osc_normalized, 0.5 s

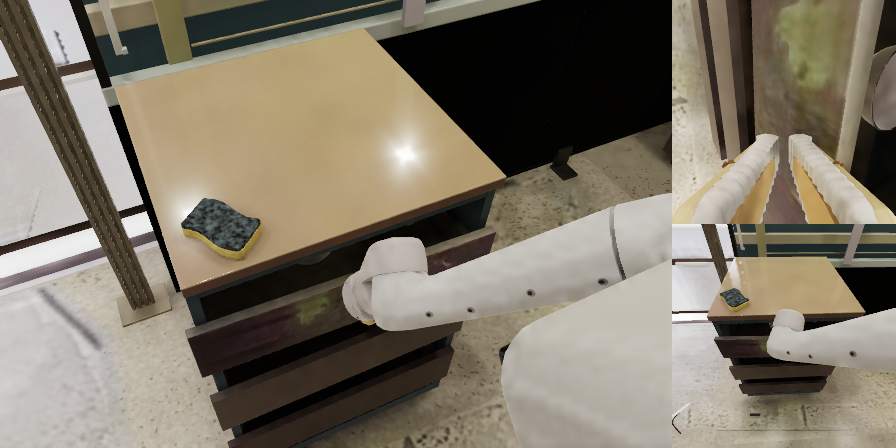R 625 -35 106, 53 0 -85, 85 0 53, 8. Camera 124 230 939, 61 -28 -74, -42 -91 0

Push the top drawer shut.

[0.000, 0.001, -0.001, 0.000, 0.000, 0.000, 0.88]
